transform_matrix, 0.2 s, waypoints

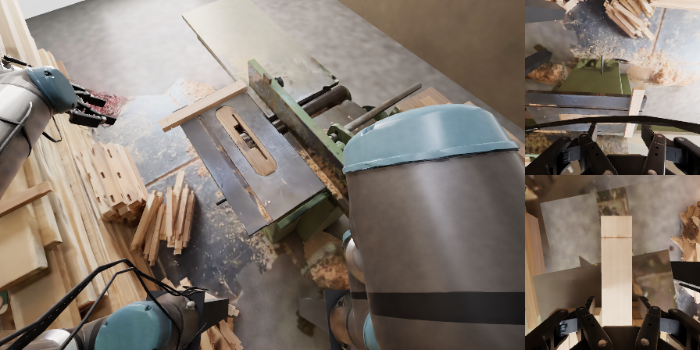R 135 -564 103, 0 0 -100, -39 92 0, 70. L 509 417 257, 34 -47 -82, 81 59 0, 71. Camera 73 3 753, 44 0 -90, 0 -100 0
right matrix: -0.923 -0.385 0.004 0.135 -0.385 0.923 0.002 -0.564 -0.004 0.000 -1.000 0.103; gripper: 0.070
left matrix: -0.483 0.808 0.337 0.509 0.661 0.589 -0.465 0.417 -0.575 -0.002 -0.818 0.257; gripper: 0.071

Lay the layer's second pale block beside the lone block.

right matrix: -0.922 -0.386 0.002 0.152 -0.386 0.922 0.000 -0.557 -0.002 -0.001 -1.000 0.096
left matrix: -0.483 0.808 0.337 0.509 0.661 0.589 -0.465 0.417 -0.575 -0.002 -0.818 0.256; gripper: 0.070
